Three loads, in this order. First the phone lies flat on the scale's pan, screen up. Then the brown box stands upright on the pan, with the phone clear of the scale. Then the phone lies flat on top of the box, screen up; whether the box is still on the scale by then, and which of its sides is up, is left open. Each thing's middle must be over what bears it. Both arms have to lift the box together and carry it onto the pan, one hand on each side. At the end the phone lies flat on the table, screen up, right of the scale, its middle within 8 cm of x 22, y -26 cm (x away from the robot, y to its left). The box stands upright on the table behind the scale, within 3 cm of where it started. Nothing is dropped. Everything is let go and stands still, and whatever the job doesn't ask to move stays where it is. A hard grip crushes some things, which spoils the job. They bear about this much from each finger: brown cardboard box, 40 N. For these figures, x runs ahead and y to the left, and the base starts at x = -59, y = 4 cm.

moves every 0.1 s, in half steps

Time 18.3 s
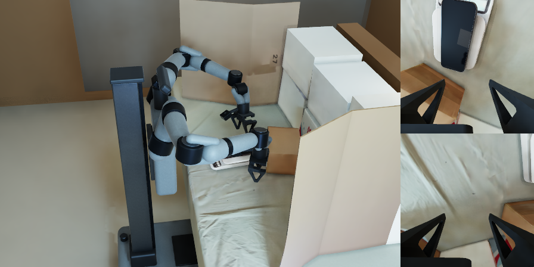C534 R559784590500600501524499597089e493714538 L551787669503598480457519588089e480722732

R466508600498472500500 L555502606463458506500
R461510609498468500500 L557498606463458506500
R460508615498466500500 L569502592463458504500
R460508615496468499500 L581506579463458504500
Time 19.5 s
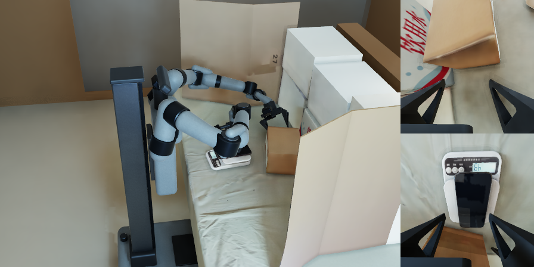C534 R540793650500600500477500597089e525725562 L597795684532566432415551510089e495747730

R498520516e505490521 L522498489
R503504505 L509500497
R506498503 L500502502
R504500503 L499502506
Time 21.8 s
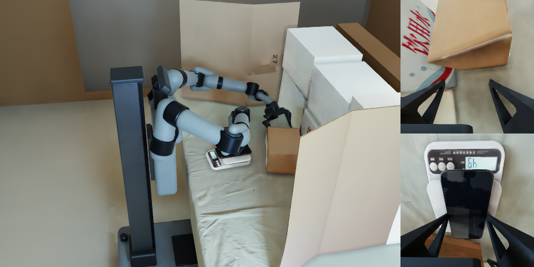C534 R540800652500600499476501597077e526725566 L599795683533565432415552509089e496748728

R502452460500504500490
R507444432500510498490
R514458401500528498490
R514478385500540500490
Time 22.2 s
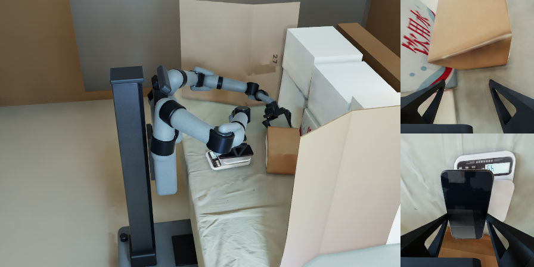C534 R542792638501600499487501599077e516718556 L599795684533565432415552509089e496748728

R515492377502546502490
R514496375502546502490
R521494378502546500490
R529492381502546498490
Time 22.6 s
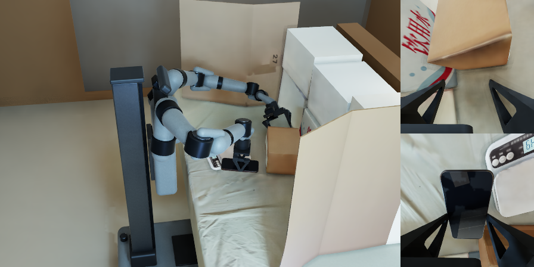C534 R545792613500600499518501598077e499712543 L599795684533565432415552509089e496748728

R538494385502546500490
R546496386502546500490
R552498387502546500490
R549502392502544502490
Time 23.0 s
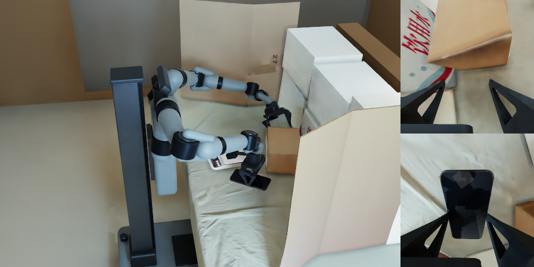C534 R554792592500600498545502589077e489711539 L599795683533565432415552509089e496748728

R543526408502542500490
R538542425502538498490
R521556455502522500490
R512558476500510500490
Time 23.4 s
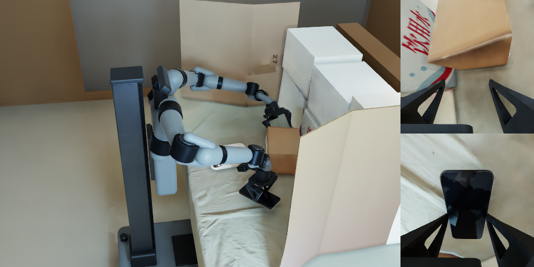C534 R561801575500600499566501575077e489713538 L599795683533565432415552509089e496748728

R503550492
R502538502
R504526503
R502522500
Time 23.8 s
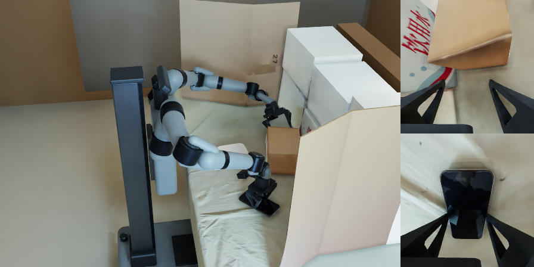C534 R561809574500600499566501575077e491715538 L599795683533565432415552509089e496748728

R502516500
R502512500
R502510500
R500510500
R500510500
R500508500
R500508498
R500510500
R500510500
R500508498
R500510498
R498510498
R498510498
R498510498
R498510498
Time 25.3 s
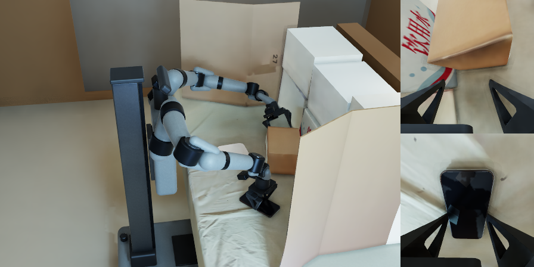C534 R562809574501600499566501575077e492716538 L599795683533565432415552509089e497748728

R498510498502500502514
R498510498502500502514
R496508499502500502512
R497502504
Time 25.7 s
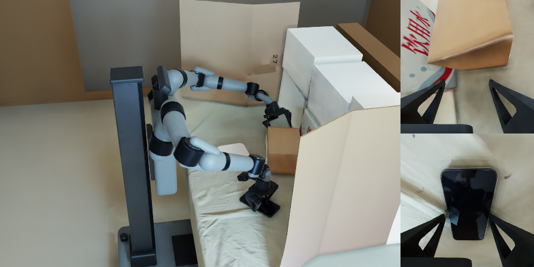C534 R562810573500600499567501574089e492716538 L600795683533565432415552509089e497748728

R499502504
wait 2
R499484504
R501464506
R510444514507516507500
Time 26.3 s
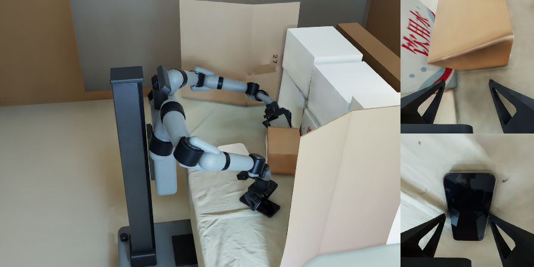C534 R561808575497600501567501574089e492716538 L600795683533565432415552509089e497748728

R522428526517530511500
R541440537522542516500
R546462543523546520500
R546482558527546522500
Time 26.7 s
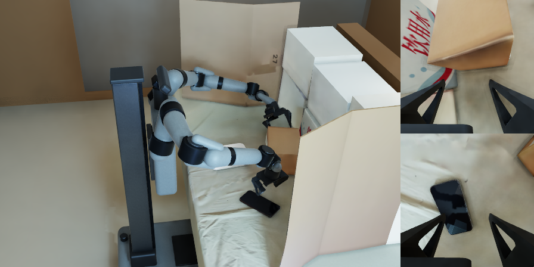C534 R569798584490597520586498551089e497716540 L600795683533565432415552509089e497748728

R543494561527546524500
R544498557527546524500
R543496561527546522500
R547496562529546523500
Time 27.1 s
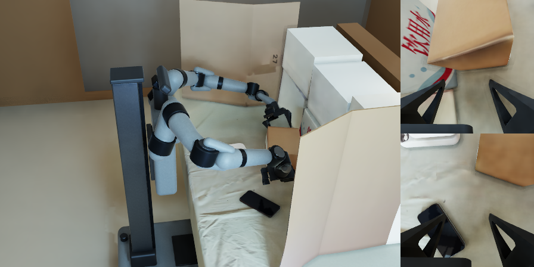C534 R577798594485590540597505524089e505721542 L600795683533565432415552509089e497748728

R549496562529546523500
R546496558525544520500
R542496553524540518500
R536494542518528513500
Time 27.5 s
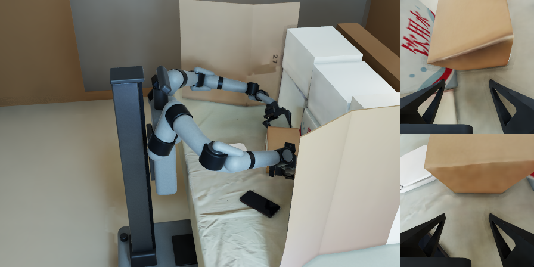C534 R587798607490578562598518494089e513727546 L600795683533565432415552509089e497748728

R528494531511518508500
R514494516505508505500
R507492505
R504492499
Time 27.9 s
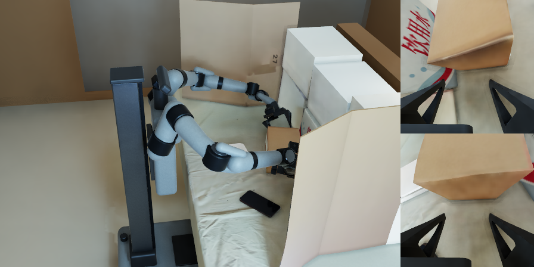C534 R590798611491576565597520489089e515729548 L600795683533565432415552509089e497748728

R502492498
R500492498
R500492498
R502492498
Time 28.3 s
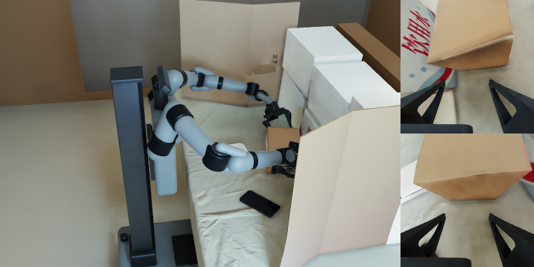C534 R590798611491576565597521489089e515729548 L600795683533565432415552509089e497748728

R500496498
hold
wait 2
R501498518 L498500484
R503498535 L497498467
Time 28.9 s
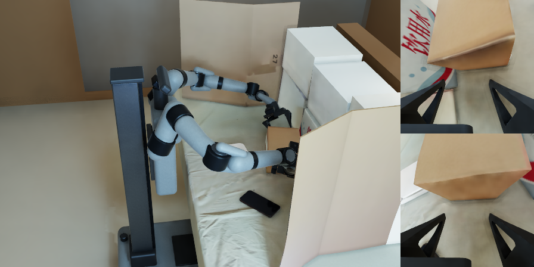C534 R590798612490576565597522489089e516729548 L600795682533566432415551508089e497748728

R503496543 L496496459
R506494539 L496496463
R507494531 L498490471
R506496527 L500490474
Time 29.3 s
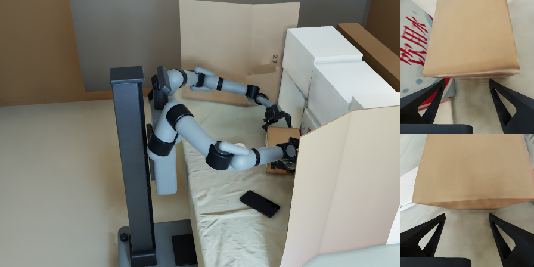C534 R590797618490575565597523489089e518730550 L598796676532566432414551509089e497748728

R505496521 L499494480
R505498517 L500496486
R504486511 L500486488
R505476507 L501476492
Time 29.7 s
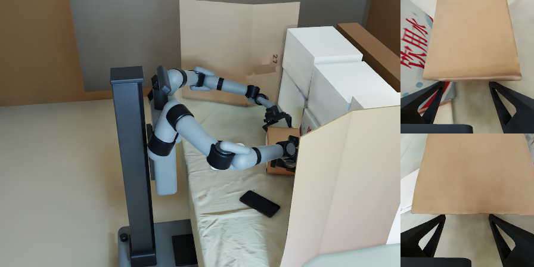C534 R590797620490576565597523488089e519729551 L599795674533566432414551508089e497747728

R505458505 L499456492
R503446505 L499444494
R501436506 L499434494
R499432504 L499432492
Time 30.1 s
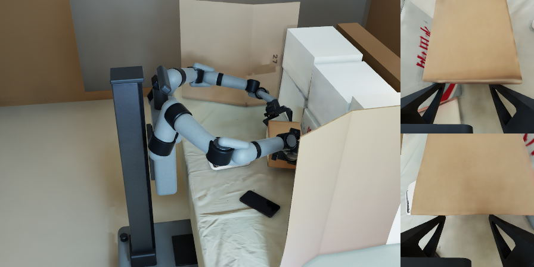C534 R591787621490576565597522488089e518726552 L598786674533566432414551508089e496743729

R499454504 L497454491
R501480506 L499476492
R497498504 L497492491
R497502504 L497496491
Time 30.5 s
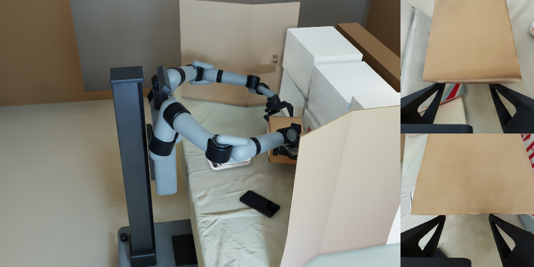C534 R592783621492576565597521488089e517724552 L599781674533566433415552509089e495740729

R497502504 L497496491
R497502504 L497496491
L497496491
L497498491
L499498494
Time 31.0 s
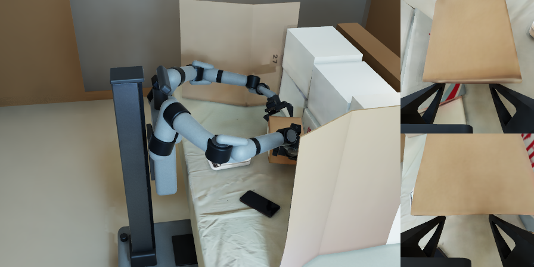C534 R591783621492576565597521488090e517723551 L599781674533566433415551508089e495740729

L499498496
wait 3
R482498501 L484498500
R465500503 L465498501
R444498506 L441502505
